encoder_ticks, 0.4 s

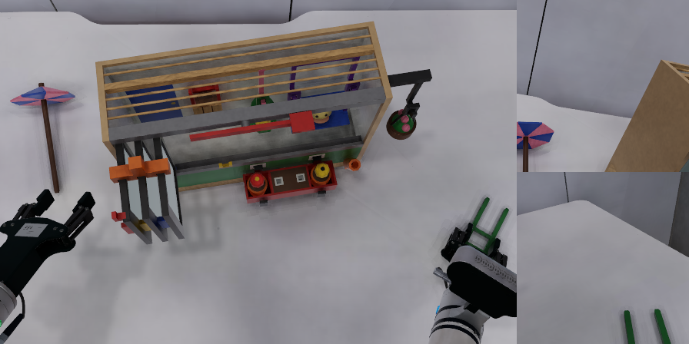R joints 33 108 -11 75 -8 -90 -26, 309 -322 15, 69 -44 -57, -54 -84 0, 37. L joints -35 -62 22 -117 63 71 19, 330 238 190, 81 -31 -50, -16 -93 33, 53. Camera 156 4 868, 30 0 -96, -1 -100 0
2422,3278,1925,2898,1954,1024,1751,37,1650,1347,2295,716,2762,2855,2264,53

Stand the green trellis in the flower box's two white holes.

2440,3244,1937,2985,1964,973,1736,26,1650,1347,2295,716,2762,2855,2264,54
